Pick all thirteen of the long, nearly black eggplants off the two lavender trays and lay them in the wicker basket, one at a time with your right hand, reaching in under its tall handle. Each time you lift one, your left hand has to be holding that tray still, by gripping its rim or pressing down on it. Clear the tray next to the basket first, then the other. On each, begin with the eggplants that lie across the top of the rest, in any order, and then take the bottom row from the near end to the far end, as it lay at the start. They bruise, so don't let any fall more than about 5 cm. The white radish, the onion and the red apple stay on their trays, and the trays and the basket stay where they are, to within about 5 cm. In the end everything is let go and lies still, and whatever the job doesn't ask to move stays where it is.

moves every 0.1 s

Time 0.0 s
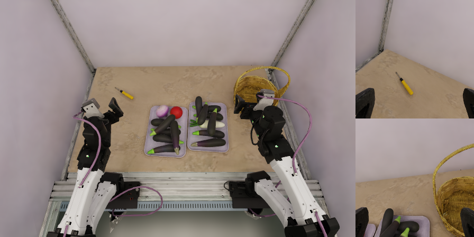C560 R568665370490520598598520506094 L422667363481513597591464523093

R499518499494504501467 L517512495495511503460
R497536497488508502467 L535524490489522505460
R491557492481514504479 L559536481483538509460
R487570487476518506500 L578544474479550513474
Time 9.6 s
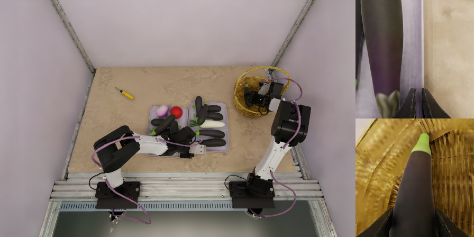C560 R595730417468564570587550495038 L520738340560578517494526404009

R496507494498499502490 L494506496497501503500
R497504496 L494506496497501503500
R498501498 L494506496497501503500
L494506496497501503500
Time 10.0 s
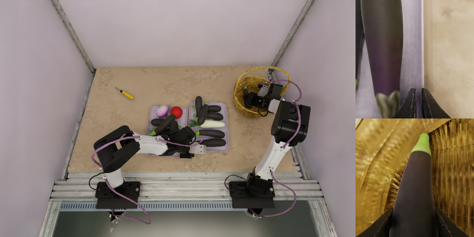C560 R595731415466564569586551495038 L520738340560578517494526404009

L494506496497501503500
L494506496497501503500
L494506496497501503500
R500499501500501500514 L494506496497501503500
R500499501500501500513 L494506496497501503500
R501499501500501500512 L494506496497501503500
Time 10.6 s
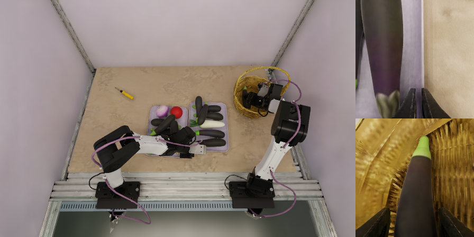C560 R595731415466564569586551495049 L520738340560578517494526404009

L494506496497501503500
L494507496497501503500
L494506496497501503500
R505488498499499500500 L494506496497501503500
R510476495498498500500 L494506496497501503500
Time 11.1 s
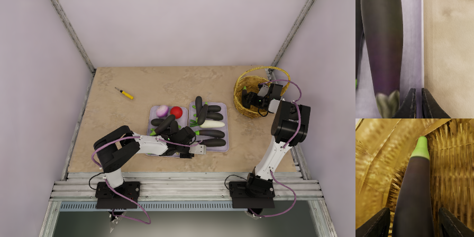C560 R595732415466565568585551494050 L520738340560578517494526404009

R511464492498500500500 L494506496497501503500
R509449492500502499500 L494506496497501503500
R501433488508510491500 L494506496497501503500
R494424485515518484500 L494506496497501503500
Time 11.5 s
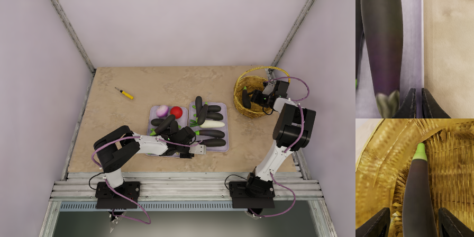C560 R598721411471566570586550489050 L520738340560578517494526404009

R482435468512523481500 L494507496497501503500
R469450457508525481500 L494506496497501503500
R461465452501524483500 L494506496497501503500
R461476449497525484500 L494506496497501503500
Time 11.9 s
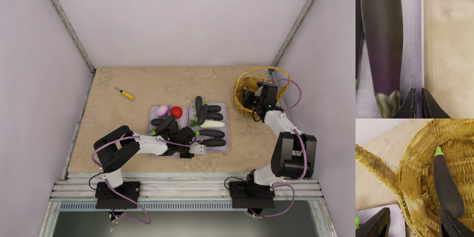C560 R586706400490562578591538481050 L520738340560578517494526404009

R456488453491523486500 L494506496497501503500
R453502455486521488500 L494506496497501503500
R449512456482519491500 L494506496497501503500
R447510460482518492500 L494506496497501503500
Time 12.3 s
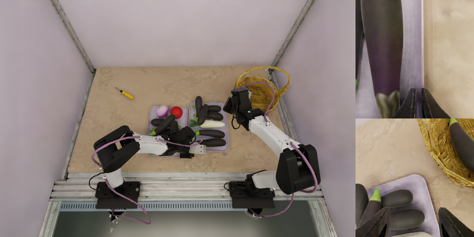C560 R560704386504571571591526469050 L520738340560578517494526404009

R444504464483517494500 L494506496497501503500
R443506464482516495500 L494507496497501503500
R448509469483512496500 L494507496497501503500
R452510475485509497500 L494507496497501503500
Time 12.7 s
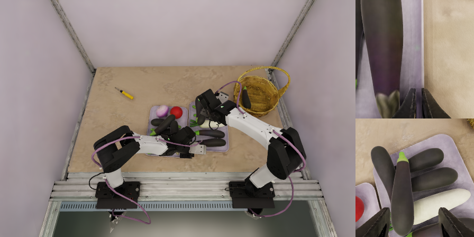C560 R536707378508582557589520460050 L520738340560578517494526404009

R469512489492505498500 L494506496497501503500
R481512501498501498500 L494506496497501503500
R495507503 L494507496497501503500
R498501504 L494506496497501503500
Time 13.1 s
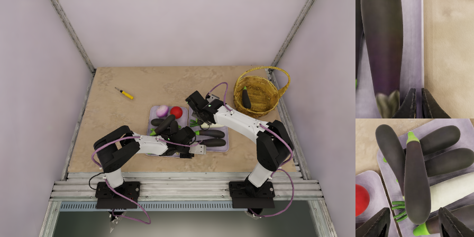C560 R529711377508584553589518458050 L520738340560578517494526404009

R501499502 L494506496497501503500
R502499501501500497500 L494506496497501503500
R503500500500500497500 L494506496497501503500
R503500499500500497500 L494506496497501503500
R503500499500500496500 L494507496497501503500
R503500499500500497500 L494506496497501503500
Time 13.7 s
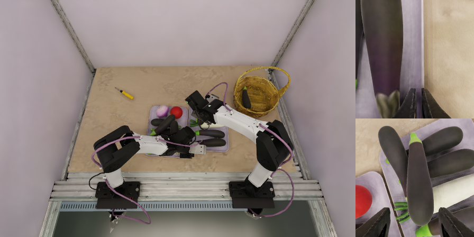C560 R528711377507584554589519458050 L520738340560578517494526404009

R503499499500500497500 L494506496497501503500
R502498499 L494506496497501503500
R502498499 L494507496497501503500
R500497500 L494506496497501503500
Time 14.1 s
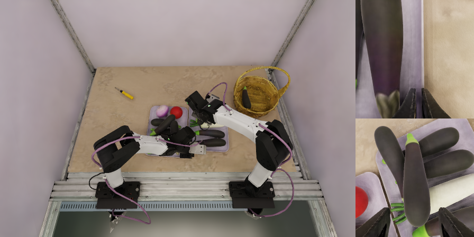C560 R529711377510584553589517457050 L520738340560578517494526404009

R499498500 L494506496497501503500
R499498501 L494506496497501503500
R498497501 L494506496497501503500
R499498502 L494507496497501503500
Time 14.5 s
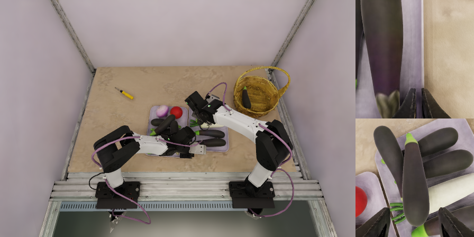C560 R529711377510584554589517457050 L520738340560578517494526404009

R499498502 L494507496497501503500
L494506496497501503500
L494506496497501503500
L494506496497501503500
R498503511507498499515 L494506496497501503500
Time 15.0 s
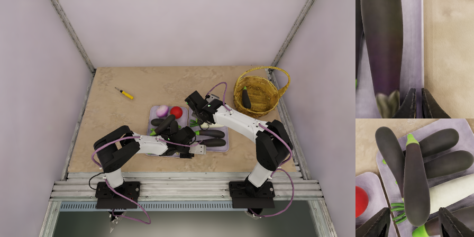C560 R529711377510584554589517458052 L520738340560578517494526404009

R496507521515496498516 L494506496497501503500
R495520529518495499510 L494506496497501503500
R497534531517495499500 L494507496497501503500
R500539524509496500500 L494507496497501503500
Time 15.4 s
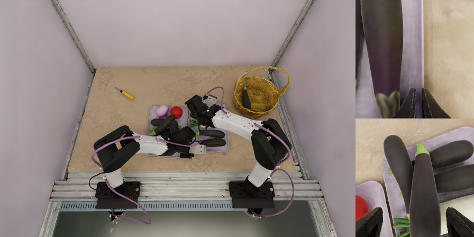C560 R527717383508576564592519465065 L520738340560578517494526404009

R502538517503498500500 L494506496497501503500
R508528511500501500500 L494506496497501503500
R510524505498502499500 L494506496497501503500
R509518500 L494507496497501503500
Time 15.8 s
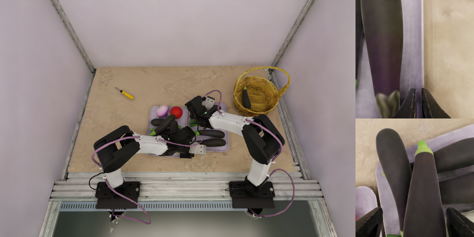C560 R528724386509575565592518466065 L520738340560578517494526404009

R508515498 L494507496497501503500
R508512497 L494506496497501503500
R508511498 L494506496497501503500
R508510497 L494506496497501503500
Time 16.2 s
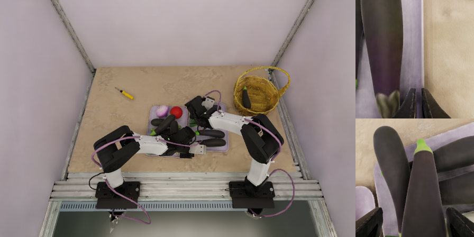C560 R528725387509576565592518466065 L520738340560578517494526404009

R508510497 L494506496497501503500
R507509497 L494506496497501503500
R503505499 L494507496497501503500
L494506496497501503500
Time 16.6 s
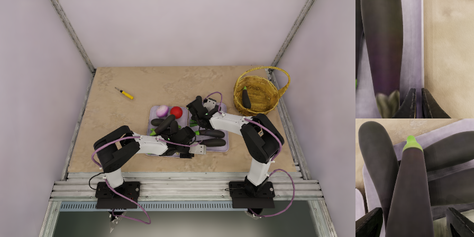C560 R530727386511576564592517464065 L520738340560578517494526404009

R498500500 L494506496497501503500
R498501499 L494506496497501503500
R499501499 L494506496497501503500
L494506496497501503500
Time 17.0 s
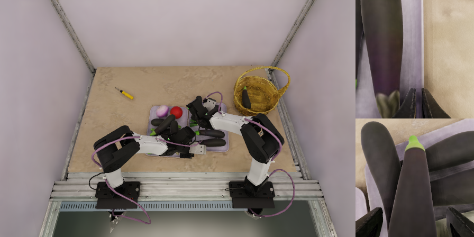C560 R530727386510576564592517465065 L520738340560578517494526404009

L494507496497501503500
R500500499500500500460 L494506496497501503500
R500500499500500500460 L494506496497501503500
R500500500500500500460 L494506496497501503500
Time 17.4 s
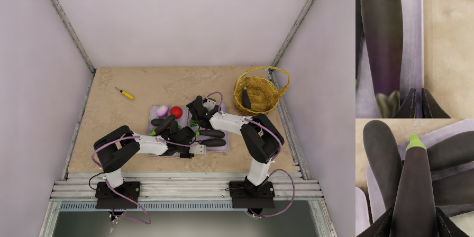C560 R530727386510576564592518465038 L520738340560578517494526404009

R501501499499500500463 L494506496497501503500
R501500499499500500464 L494506496497501503500
R500500499499500500464 L494506496497501503500
R510490493497499496490 L494507496497501503500
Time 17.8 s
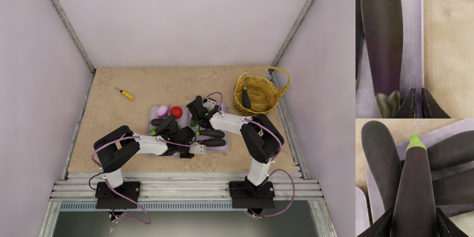C560 R530727386509576564592518465037 L520738340560578517494526404009

R519480487495499493490 L494507496497501503500
R538467484496496487490 L494506496497501503500
R553455483499493484490 L494506496497501503500
R564450488504490484490 L494506496497501503500
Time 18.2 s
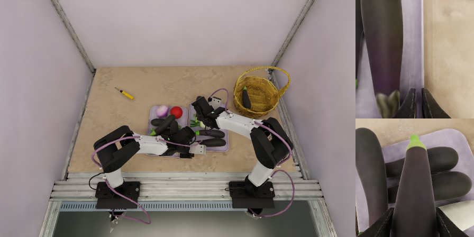C560 R539720382514577562594508468037 L520738340560578517494526404009

R567452491506487483490 L494507496497501503500
R569458496507485482490 L494507496497501503500
R568463501506483481490 L494507496497501503500
R565463513507481482490 L494506496497501503500
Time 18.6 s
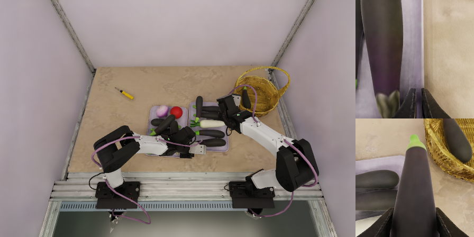C560 R564709380520572566597494477037 L520738340560578517494526404009

R560460526509479483490 L494506496497501503500
R558463540510478483490 L494507496497501503500
R557469547510478483490 L494506496497501503500
R557478555508482484490 L494506496497501503500
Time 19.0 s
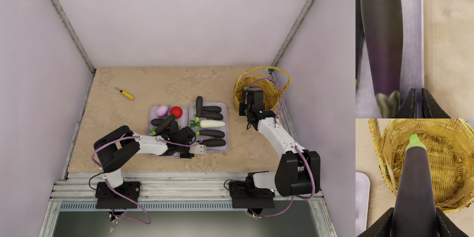C560 R584704386522568570597482486037 L520738340560578517494526404009

R557483563507486485490 L494506496497501503500
R555491568505494486490 L494506496497501503500
R555496568503502487490 L494506496497501503500
R543505561503505489490 L494506496497501503500
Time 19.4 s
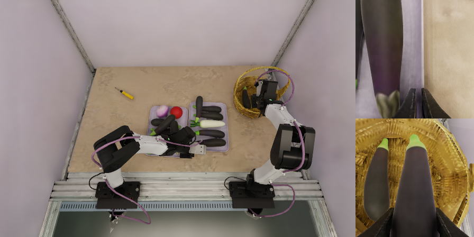C560 R606711402528570566595469492037 L520738340560578517494526404009

R535511554503507492490 L494506496497501503500
R522520538504506494490 L494506496497501503500
R514526528504504497490 L494507496497501503500
R508522519505502498490 L494506496497501503500
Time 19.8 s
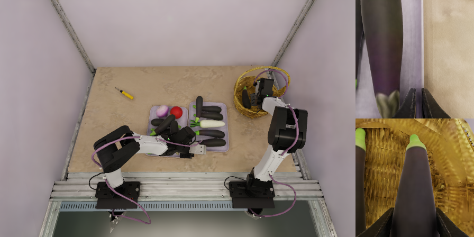C560 R611725410533573560593466491037 L520738340560578517494526404009

R504517515506501499490 L494506496497501503500
R503508511506501499490 L494506496497501503500
R502503507505501499490 L494506496497501503500
R502497508505501499490 L494507496497501503500
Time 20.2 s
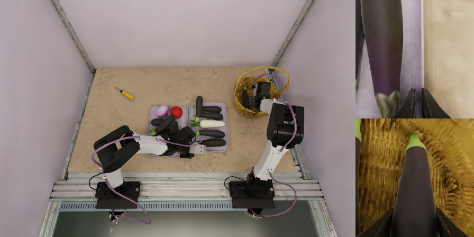C560 R611731411533573559593466491037 L520738340560578517494526404009

R502493508505501499490 L494506496497501503500
R503493508505501499490 L494506496497501503500
R503493508505501499490 L494506496497501503500
R502493508505501499490 L494506496497501503500
R502494507504501499490 L494507496497501503500
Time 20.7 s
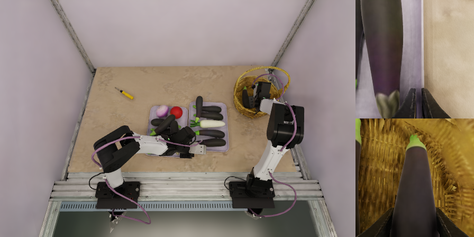C560 R611731412533572561593466490037 L520738340560578517494526404009

R502494506504501500490 L494506496497501503500
R502496504 L494506496497501503500
R502497503 L494506496497501503500
R501498502 L494506496497501503500
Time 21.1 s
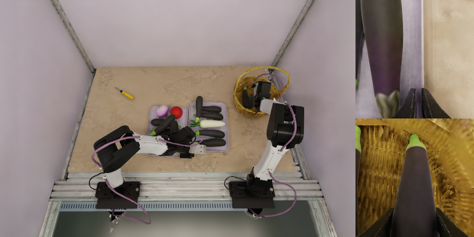C560 R611730413533571562593465489037 L520738340560578517494526404009

L494506496497501503500
L494507496497501503500
L494506496497501503500
R501500500500501500515 L494506496497501503500
R501499500500501500515 L494506496497501503500
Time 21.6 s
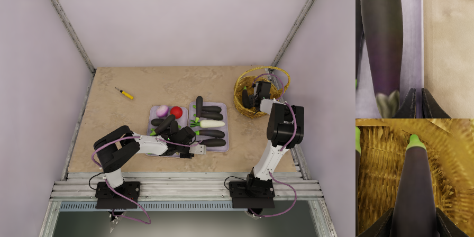C560 R611730413533571563593466489037 L520738340560578517494526404009

R501499500500501500514 L494507496497501503500
L494506496497501503500
L494506496497501503500
L494506496497501503500
R495488499498500500500 L494506496497501503500
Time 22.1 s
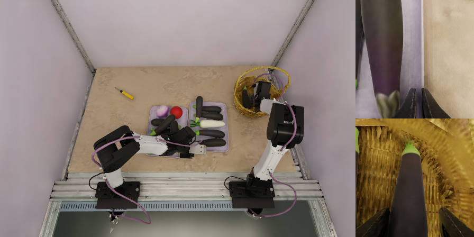C560 R612730413534570562593466488051 L520738340560578517494526404009

R490476498497500501500 L494507496497501503500
R487464492498500504500 L494507496497501503500
R486452487501500506500 L494507496497501503500
R472442474511493518500 L494506496497501503500
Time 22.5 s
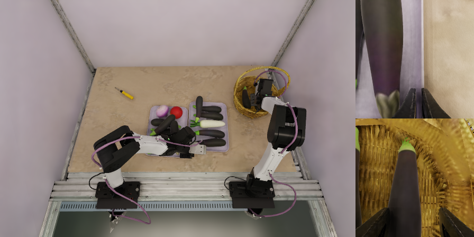C560 R611724410533573560594468487051 L520738340560578517494526404009

R459438465519485530500 L494506496497501503500
R451451453518487533500 L494506496497501503500
R451465448513492530500 L494507496497501503500
R445480457506500521500 L494506496497501503500
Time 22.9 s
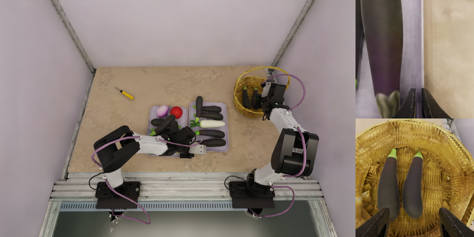C560 R602707397513566574599494488051 L520738340560578517494526404009

R441492461500506514500 L494507496497501503500
R431499474496508508500 L494506496497501503500
R430503482495510504500 L494506496497501503500
R430508485494510501500 L494506496497501503500
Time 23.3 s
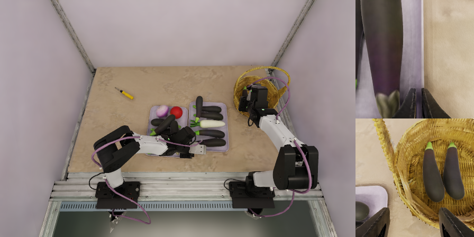C560 R579705391508567574599502487051 L520738340560578517494526404009

R431508487494510500500 L494506496497501503500
R430508490494509499500 L494506496497501503500
R429507492494508499500 L494507496497501503500
R429508491493507499500 L494506496497501503500
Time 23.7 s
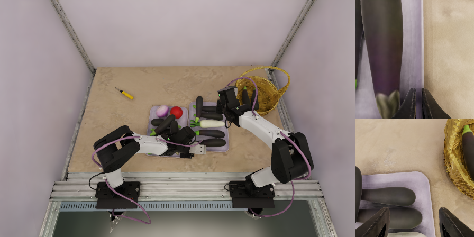C560 R553708389509572569599501485051 L520738340560578517494526404009

R430509489492507498500 L494506496497501503500
R435511491493505498500 L494506496497501503500
R440512493493503498500 L494506496497501503500
R460515497495500499500 L494506496497501503500
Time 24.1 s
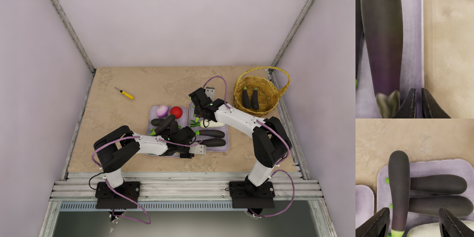C560 R529712389509576564599501484051 L520738340560578517494526404009

R475516501497497499500 L494507496497501503500
R491510500499497499500 L494507496497501503500
R494504499 L494506496497501503500
R496500499 L494506496497501503500
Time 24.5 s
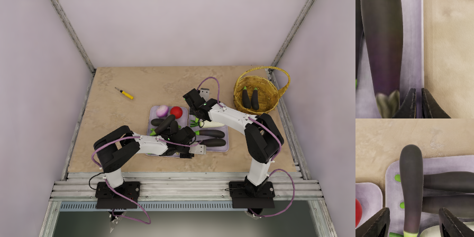C560 R526715390509577564599501485051 L520738340560578517494526404009

R497501497 L494506496497501503500
R498502496 L494506496497501503500
R498502496 L494506496497501503500
R499502496 L494507496497501503500
R499502496 L494507496497501503500
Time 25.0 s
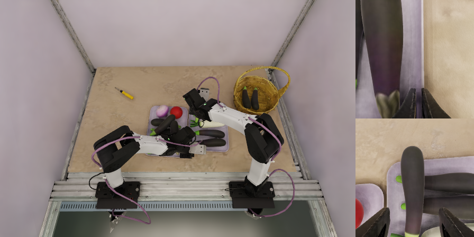C560 R525715390508576564599502485051 L520738340560578517494526404009

R499502496 L494506496497501503500
R500502497 L494506496497501503500
R500502497 L494507496497501503500
R499501497 L494506496497501503500
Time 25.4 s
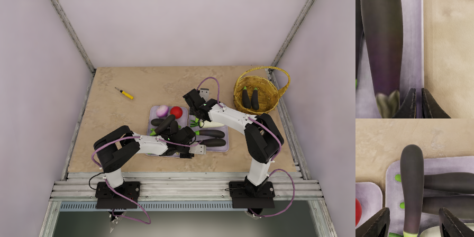C560 R526715390509577564599500486051 L520738340560578517494526404009

R499500498 L494506496497501503500
L494507496497501503500
L494507496497501503500
L494506496497501503500
L494506496497501503500
R499509507501500501509 L494506496497501503500
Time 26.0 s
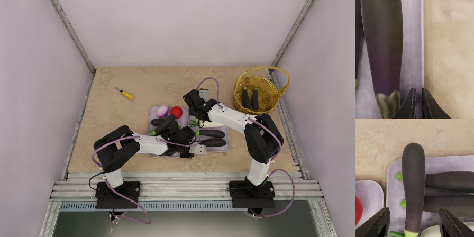C560 R525716389508577563599500487051 L520738340560578517494526404009

R496518514502499502509 L494507496497501503500
R496528521503499502506 L494507496497501503500
R496536526503499502500 L494507496497501503500
R500535524 L494506496497501503500
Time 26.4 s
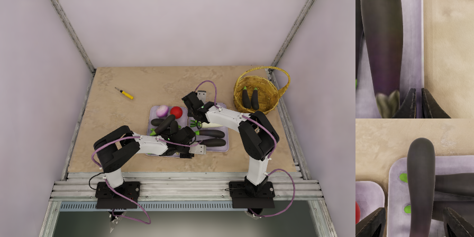C560 R523722392506576564599501489059 L520738340560578517494526404009

R504530521501501501500 L494507496497501503500
R505520516501502500500 L494506496497501503500
R505516512500502500500 L494506496497501503500
R505511509 L494506496497501503500
